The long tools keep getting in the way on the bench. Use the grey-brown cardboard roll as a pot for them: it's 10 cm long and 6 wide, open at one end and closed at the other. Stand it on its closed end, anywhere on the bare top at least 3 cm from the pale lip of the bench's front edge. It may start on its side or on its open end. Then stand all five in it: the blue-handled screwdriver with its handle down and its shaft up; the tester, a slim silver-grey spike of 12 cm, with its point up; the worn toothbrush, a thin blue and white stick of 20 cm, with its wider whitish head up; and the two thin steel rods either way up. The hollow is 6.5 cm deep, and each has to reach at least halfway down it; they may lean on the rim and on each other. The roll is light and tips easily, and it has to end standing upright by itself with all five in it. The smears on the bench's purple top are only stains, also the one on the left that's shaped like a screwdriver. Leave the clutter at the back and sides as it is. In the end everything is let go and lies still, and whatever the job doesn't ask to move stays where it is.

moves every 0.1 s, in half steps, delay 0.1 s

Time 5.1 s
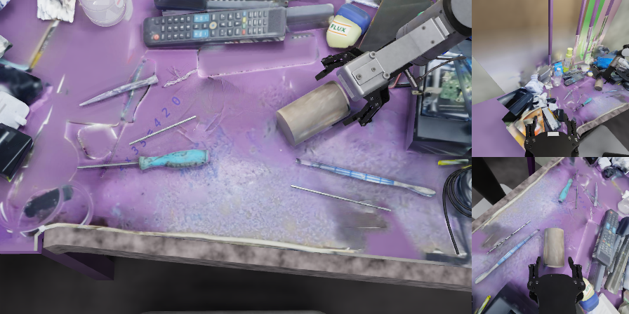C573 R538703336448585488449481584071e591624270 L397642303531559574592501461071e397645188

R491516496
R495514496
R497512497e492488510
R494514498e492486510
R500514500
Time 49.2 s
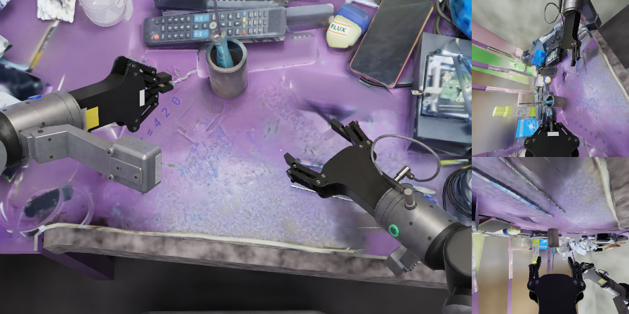C573 R526681312448550569420500440069e623604240 L481670328567552554498573432003e382612238

L508484507485482472498
L508482507486484471498
L509484506486484471498
L508486507486484471498
L511486505486486471498
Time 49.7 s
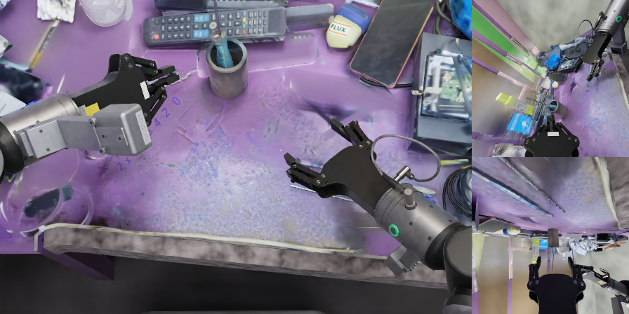C573 R526681312448550569420500440069e623604240 L483666330571540558531556423003e382615237

L510486506484486470498
L508486507484488470498
L507486509484488470498e504522495
L507488509484488470498e505524493
L508490507485488468498
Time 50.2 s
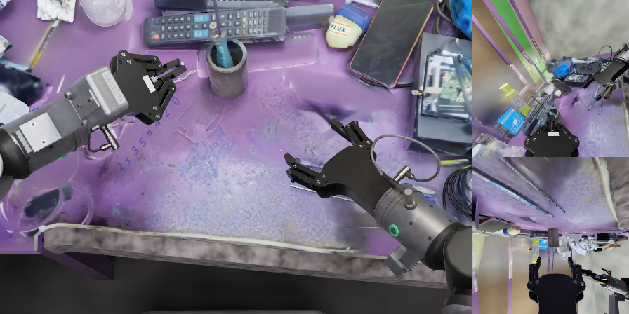C573 R526681312448550569420500440069e623604240 L485664331573531561551535421003e382618236

L506490507485490468498
L508490507483492467498
L507490509482492469498
L507492509489494478498
L507492509494496487498
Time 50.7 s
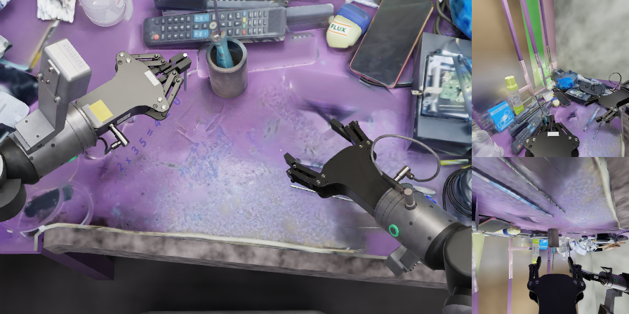C573 R526681312448550569420500440069e623604240 L487662332575519563564504423003e384623236

L505492509496498490498
L503492508
L500494504
L501494503
L501494503
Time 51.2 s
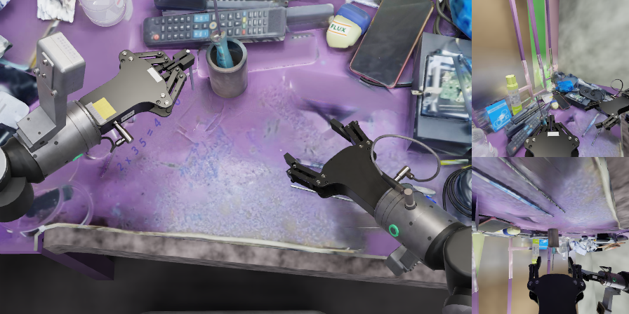C573 R526681312448550569420500440069e623604240 L487662333575517563564500424003e385624236

L500494504
L501494503
L499496502
L499496502
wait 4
L507500509499496502498
L514500519499492502498
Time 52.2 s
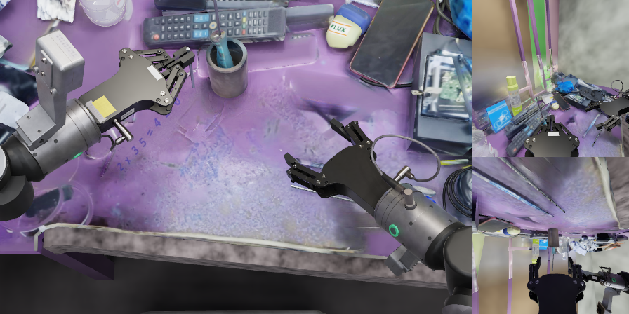C573 R526681312448550569420500440069e623604240 L487662334574517565566500425003e385625237

L521496517500494500498
L521498517500490500498
L519500523500486500498
L525498519500486500498
L520500510500490500498
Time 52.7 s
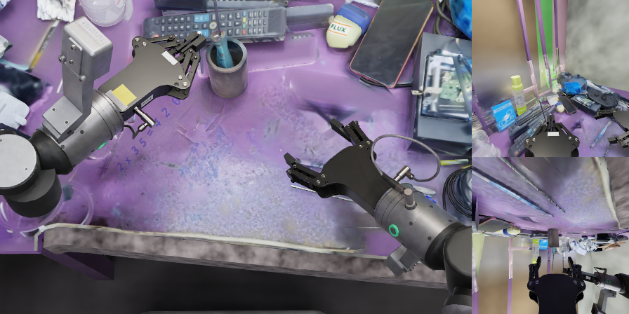C573 R526681312448550569420500440069e623604240 L491661340566518573574501433003e389628241

L520500508
L519506516498496499498
L518504525500494500498
L519502523500494500498
L516506519
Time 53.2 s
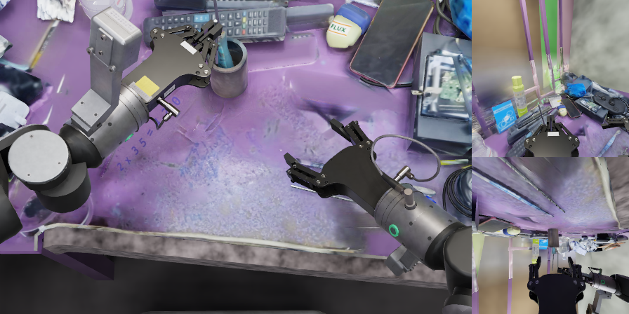C573 R526681312448550569420500440069e623604240 L496662344563518576577500436003e393632245

L516508515
L507518509
L501528503
L499528497
L500528494
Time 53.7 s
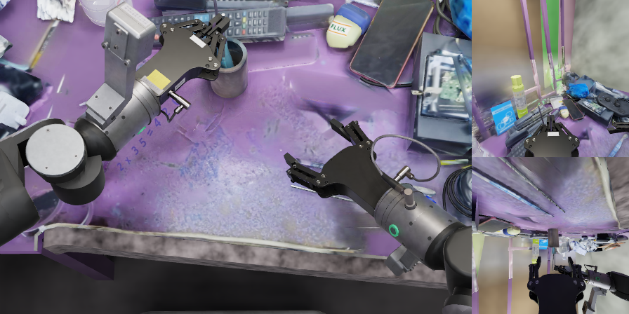C573 R526681312448550569420500440069e623604240 L498664346563517576577500436003e396634247

L500526496
L500528496
L500526496
L500524496
L500522496
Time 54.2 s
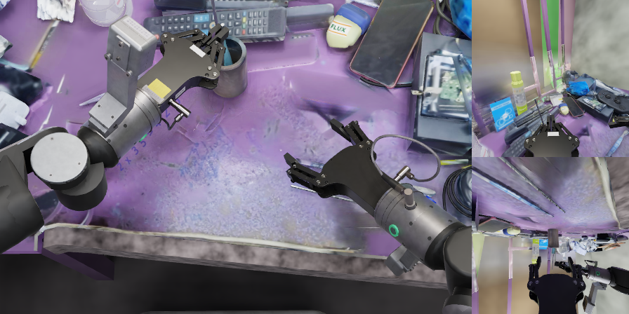C573 R526681312448550569420500440069e623604240 L497669346563517576577500436003e397635247

L502522496
L502520496
L501518498
L501518498
L501514498
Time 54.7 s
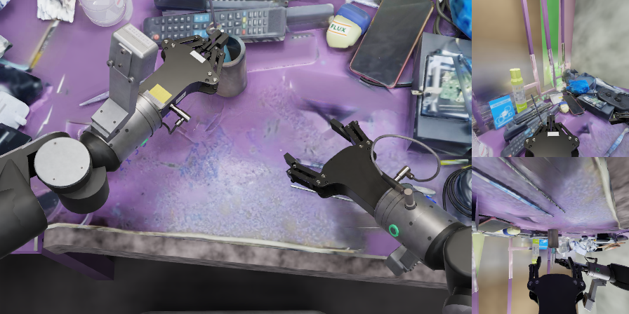C573 R526681312448550569420500440069e623604240 L497672346563517576577500436003e398637247

L502514496
L501514498
L499516497
L499514497
L502514496
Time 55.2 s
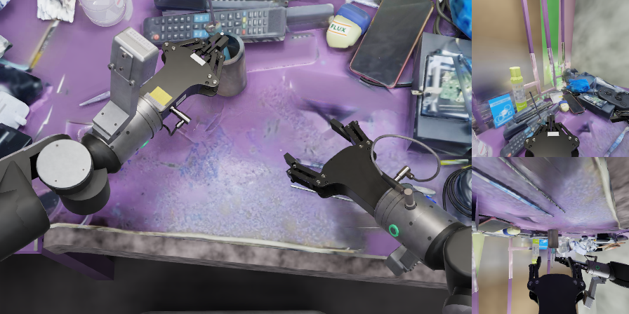C573 R526681312448550569420500440069e623604240 L497674346563517576577500436003e398637247

L502516496
L502516496
L501516498
L502514496
L502514496
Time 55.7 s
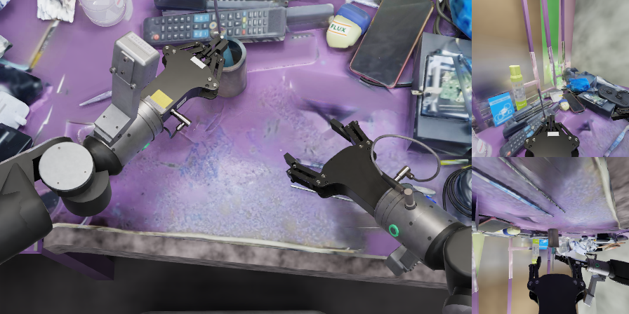C573 R526681312448550569420500440069e623604240 L497677346563517576577500437003e399638247

L502512496
L502508496
L502506496
L502506496
L502506496
L502506496
L503504499
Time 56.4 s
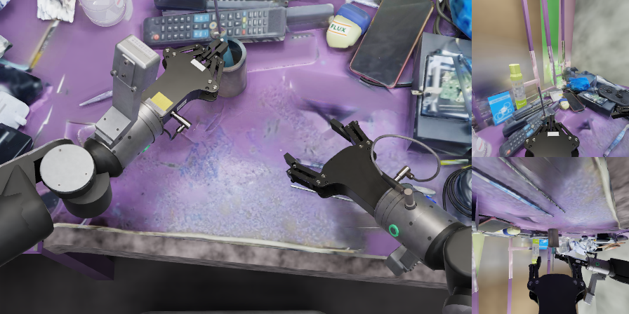C573 R526681312448550569420500440069e623604240 L497678345563518576577500436003e399638247

hold
hold
hold
hold
L498500499500500500514
L498500499500500500510
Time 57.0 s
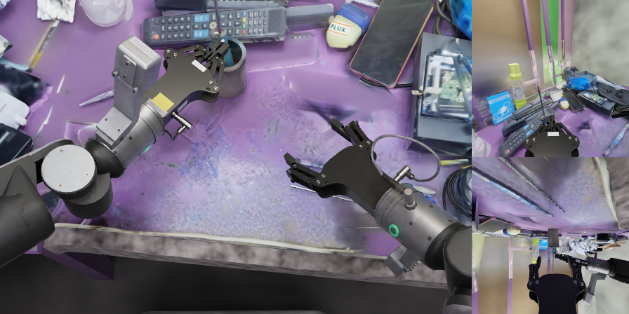C573 R526681312448550569420500440069e623604240 L497678345563518576577500436004e399639247

L498500499500500500507
hold
hold
hold
L493498491
L486498481
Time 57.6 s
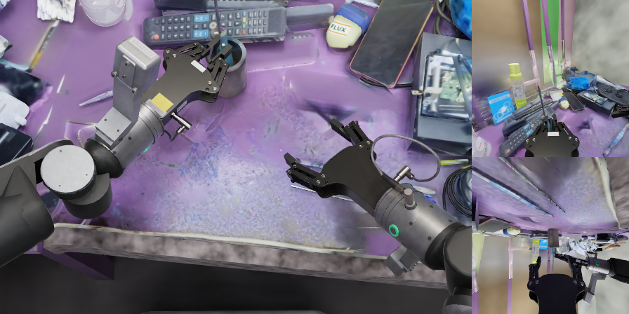C573 R526681312448550569420500440069e623604240 L497678345563518576577500436013e398638246

L480500479
L479502478
L483500482
L482502486495502507500
L477500487493504512500
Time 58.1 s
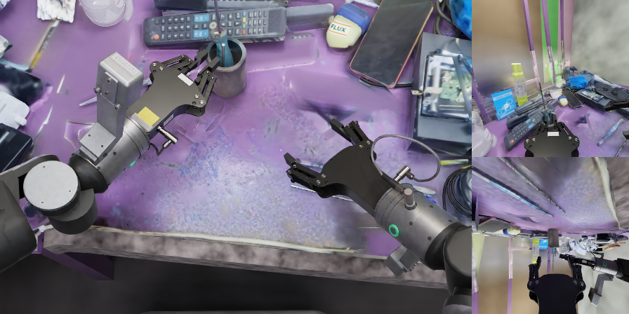C573 R526681312448550569420500440069e623604240 L493679340563519575577500436013e394636243

L472496489492504514500
L472494489493504512500
L479494494496504509500
L479498498494504510500
L476502497491504511500
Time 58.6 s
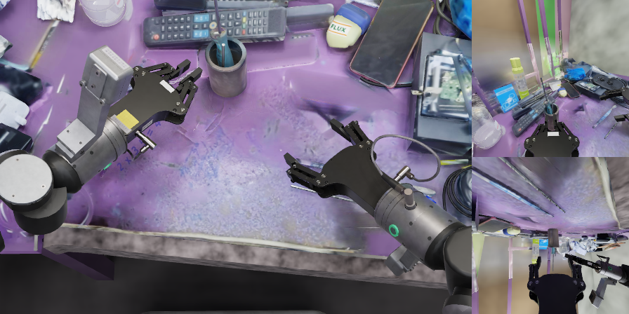C573 R526681312448550569420500440069e623604240 L487679337563531571574503433013e389630240

L470498499492504514500
L470498499492504514500
L480494503496502509500
L480498503496502509500
L476502501494504510500
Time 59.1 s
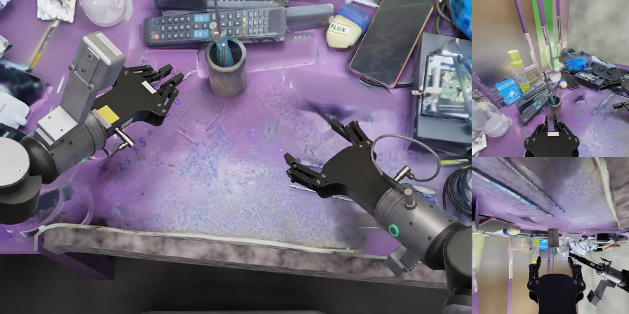C573 R526681312448550569420500440069e623604240 L480681335561544566571506430013e386624239

L471502503494506510500
L469502502493504512500
L468504504495502513500
L473502504495504511506
L473504504494506510506
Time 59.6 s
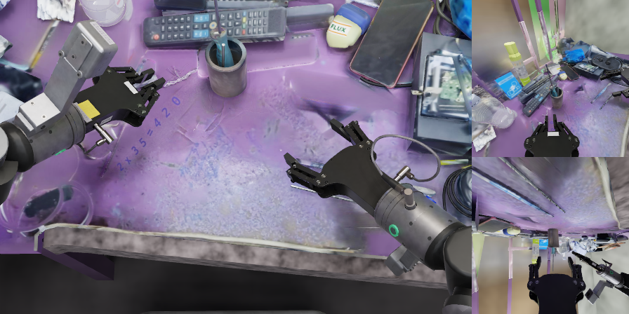C573 R526681312448550569420500440069e623604240 L474683334559555559566508426014e384620238

L467506508493504512500
L467506508493504512500
L469506507494504510500
L477502508497500507500
L478504506497502507500
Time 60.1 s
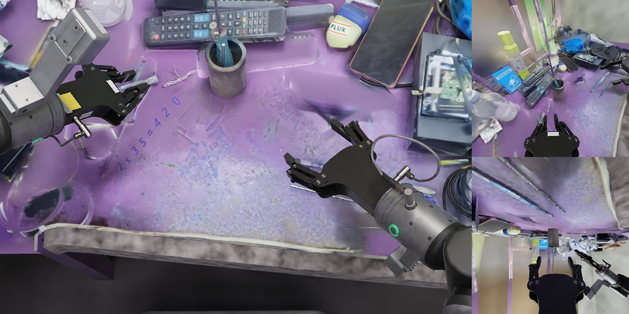C573 R526681312448550569420500440069e623604240 L468685335557563553562509422018e383618239

L474506505494504510500
L468508509493504512500
L470506510494504510500
L471508508494504510500
L473508508494506510507
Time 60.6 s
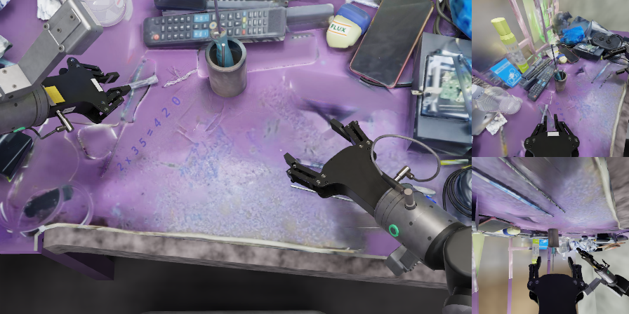C573 R526681312448550569420500440069e623604240 L461688335553571546558509419018e383616240

L475510509491506511507
L474510511491506511505
L477508510494506510500
L477506508494504509500
L480508507492506510500
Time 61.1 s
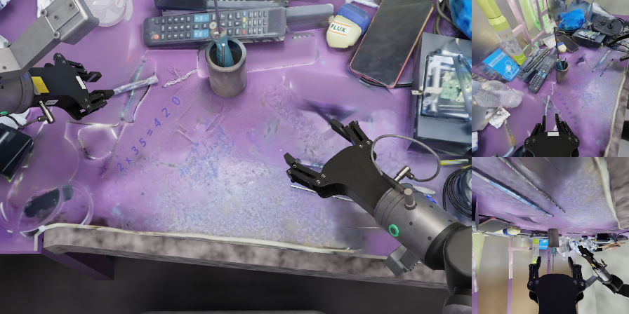C573 R526681312448550569420500440069e623604240 L454691335548580537552508415025e385614244

L479510509491506511500
L482508512494506510500
L483508510494506509500
L484508508494504509500
L491504507495502507500
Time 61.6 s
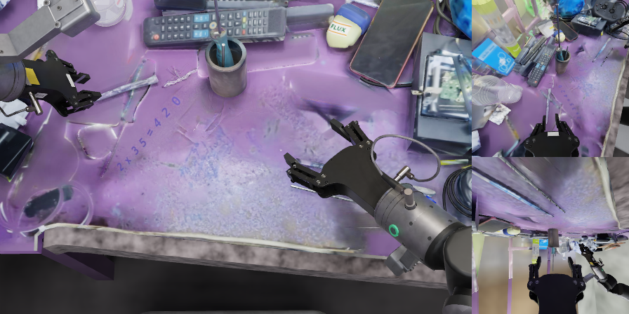C573 R526681312448550569420500440069e623604240 L449695336542586528546506412025e387613248

L495504507496504505500
L493506508495506507500
L491506507494504509500
L493504508495504507500
L495504507496504505500
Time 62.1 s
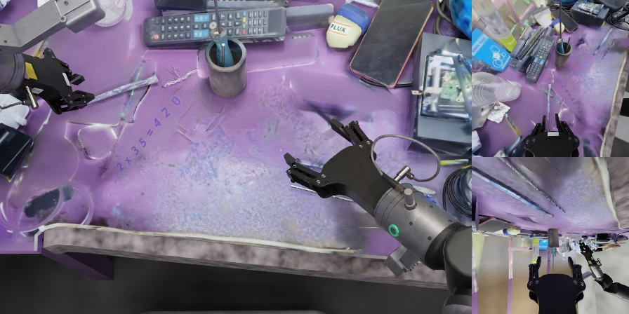C573 R526681312448550569420500440069e623604240 L447697337538590522543504410025e389613251

L495504507496502505500
L495502507496502505500
L495502507496504505500
L497500507
L500500506
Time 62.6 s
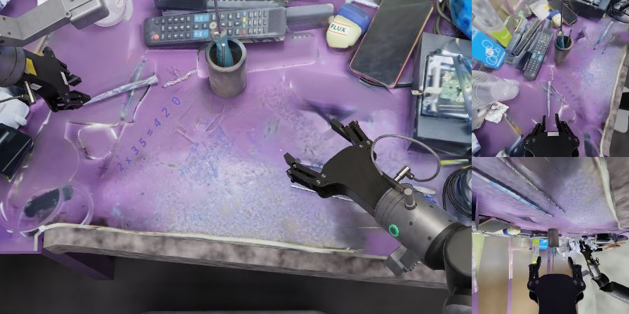C573 R526681312448550569420500440069e623604240 L445698337535592517540501408025e391612255

L500504504498502504500
L498506504
L500504504498502504500
L498506506
L501504507497502501500
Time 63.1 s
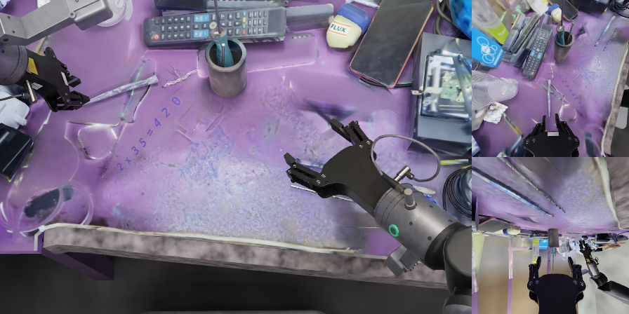C573 R526681312448550569420500440069e623604240 L445700337533593515538501408025e392612256

L500506504497502503500
L500504506
L500500504
L500498504
L501498503
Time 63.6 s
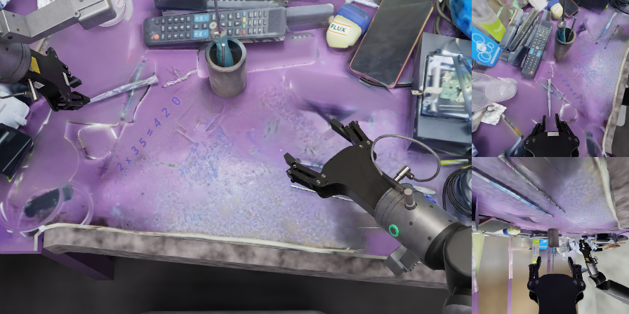C573 R526681312448550569420500440069e623604240 L444702338532594513538500407025e394613258

L501498503
L501498503
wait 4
L503508503500502500500
L507518505
L508522501
L505524498497502501500
L504520500
L505516498
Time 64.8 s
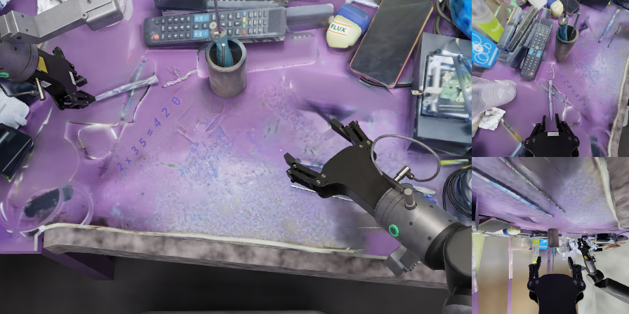C573 R526681312448550569420500440069e623604240 L446705339532594513536500407025e396614260

L505516498500502500495
L503516497500502500495
L503516497
L503514499
L505514498
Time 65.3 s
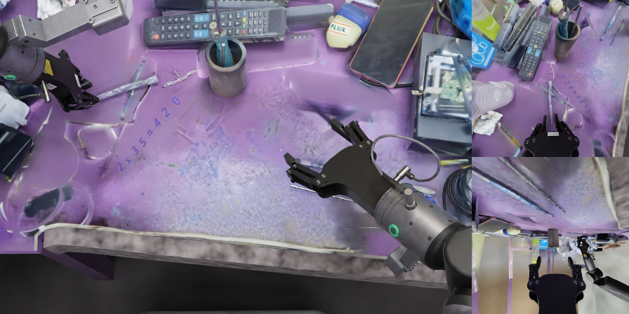C573 R526681312448550569420500440069e623604240 L447708340532594513535501406020e397615261

L503512497
L503512497
L503512499
L503512497
L503512497
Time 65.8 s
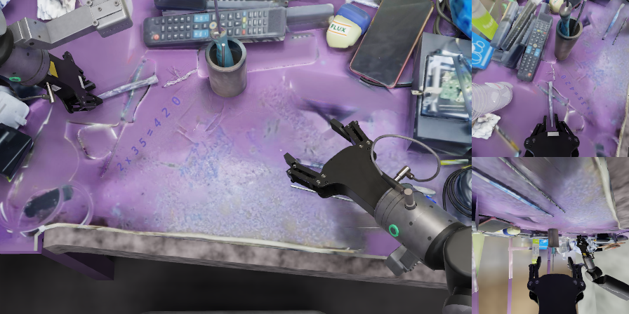C573 R526681312448550569420500440069e623604240 L448710340532594513535501406020e399617261

L502510496
L502510496498500499493
L503510497498500499493
L503512497
L504512495
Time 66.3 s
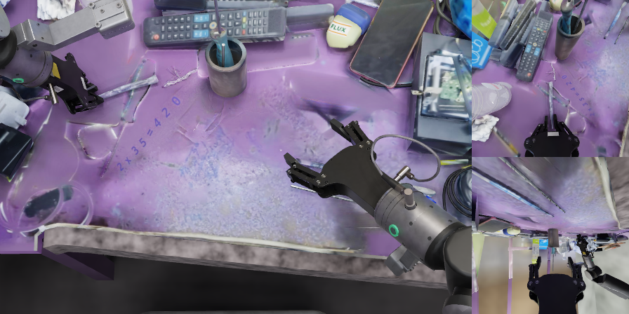C573 R526681312448550569420500440069e623604240 L448711340532594512535500406014e399617262

L502512494
L502508496
L502504496
L502502496
L502502496
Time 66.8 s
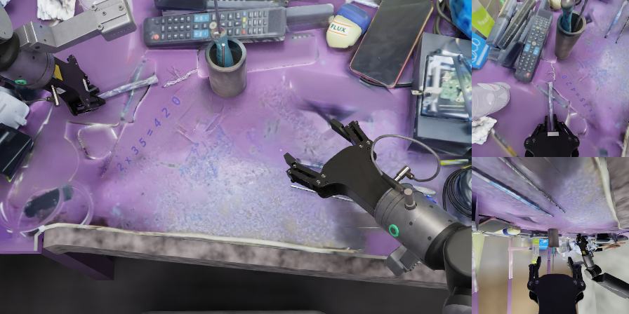C573 R526681312448550569420500440069e623604240 L448713340532594512535500406014e400618262

L502504496
L502502496
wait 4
L500504500500500500494
L500506500500500500494
L497506501500500500489
L497504501500498500493
L498502499500498500494
L498502499502500501495
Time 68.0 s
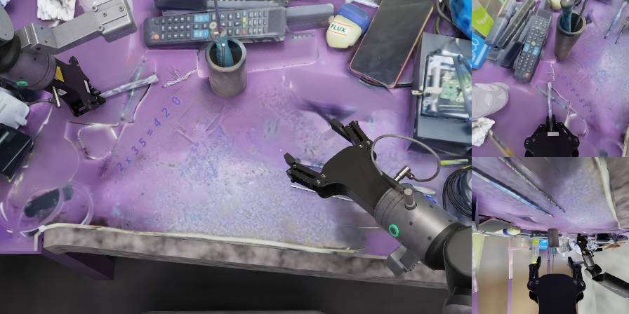C573 R526681312448550569420500440069e623604240 L449713340532594512535500407006e400618262

L496502498499500502495
L499492497499502502495
L501480498
L504468500503502499495
L505462504
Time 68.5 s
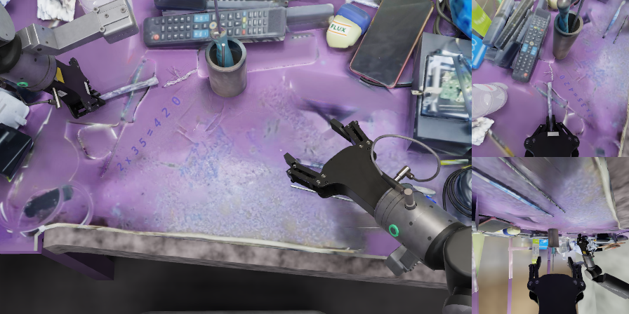C573 R526681312448550569420500440069e623604240 L449711339532594511534500406006e399617262

L505470504
L510470502508506501495
L513468499513512501495
L513468499513514501495
L513468499513512501495
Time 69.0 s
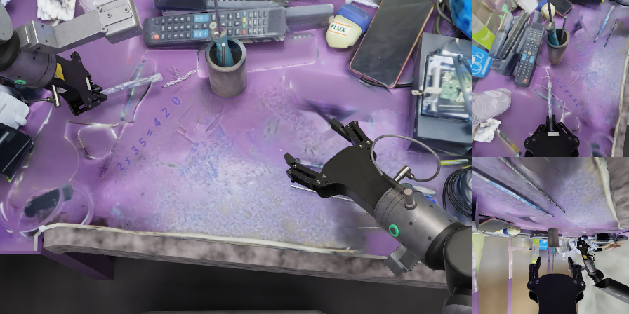C573 R526681312448550569420500440069e623604240 L451705338532594515528506404006e396614259

L511472500511510500495
L513474499513514501495
L516474498516516502495
L519472495519518501495
L512480498513512501495
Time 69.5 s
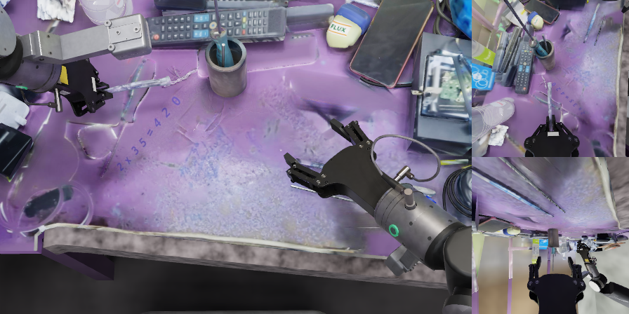C573 R526681312448550569420500440069e623604240 L455700337533592521517516403006e393612257

L512480498510512502495
L518476499516516502495
L521472496518516503495
L515480495512512503495
L517480496512512503495
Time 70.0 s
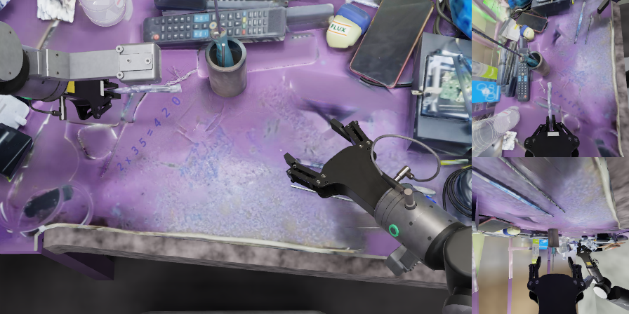C573 R526681312448550569420500440069e623604240 L459696335534590528503528404006e390611254

L519478497516514502495
L525476493516516502495
L517480494512512503495
L519480497512512503495
L520478497516514504495
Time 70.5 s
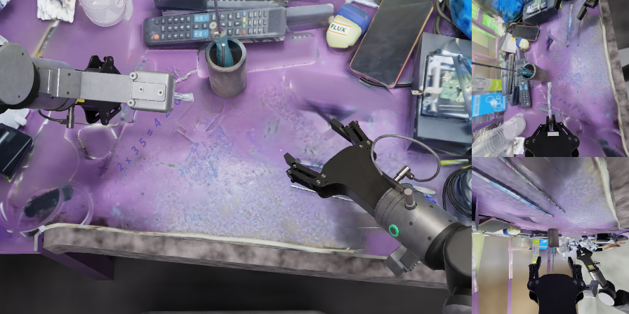C573 R526681312448550569420500440069e623604240 L463692333535587534491539408006e389609253

L525478493517516505495
L520480493514514503495
L520480493512512503495
L523478496515514506495
L526480493517514507495
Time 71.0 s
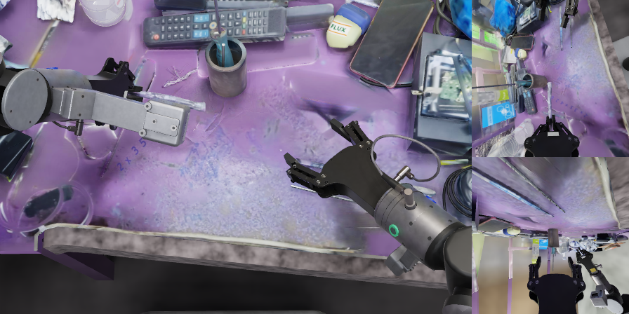C573 R526681312448550569420500440069e623604240 L468689332535585540479548415006e388608252

L524480495514512503495
L525482491513514505495
L524480495515514506495
L527480492515514506495
L526480493515512506495
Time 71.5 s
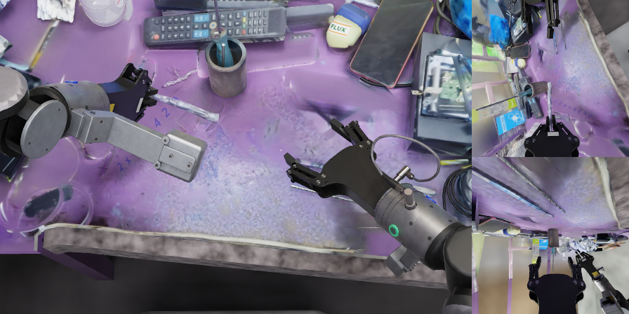C573 R526681312448550569420500440069e623604240 L474685329535581546465558426006e388607252

L529482492515512506495
L529482492515514506495
L529480492515514506495
L526482493513512505495
L528482494515512506495e505504504
